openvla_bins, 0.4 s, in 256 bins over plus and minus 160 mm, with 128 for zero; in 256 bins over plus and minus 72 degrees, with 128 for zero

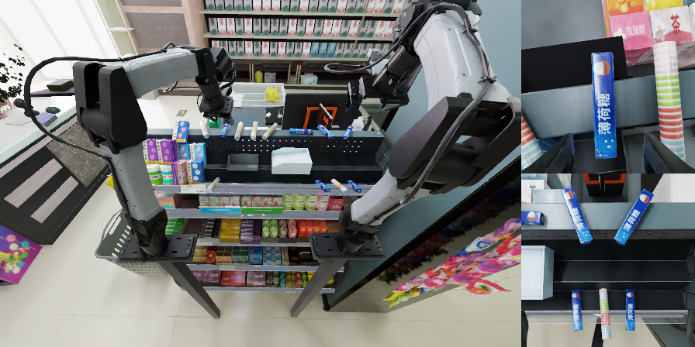R 305 -194 549, -1 28 96, 100 1 1, 98. L -141 -198 692, 5 34 94, 99 10 -9, 43. Camera 559, 1 -71 -71

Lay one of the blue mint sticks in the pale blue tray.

128 128 128 128 128 128 255 130 137 151 128 128 128 112
